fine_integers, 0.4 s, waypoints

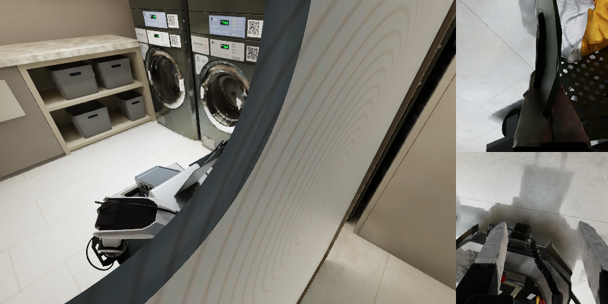R 270 -106 458, 23 22 -95, 14 -97 -19, 60. L -89 587 325, 10 -6 -99, 81 -58 12, 3. Camera 537 -355 1182, -56 59 -59, 72 69 0
26954,-10558,45760,-29045,-1752,-3699,5967,-8936,58703,32488,26999,13919,902,335

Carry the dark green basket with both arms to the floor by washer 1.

26943,-10563,45756,-29050,-1757,-3693,6008,-8994,58563,32493,26976,13917,823,4295
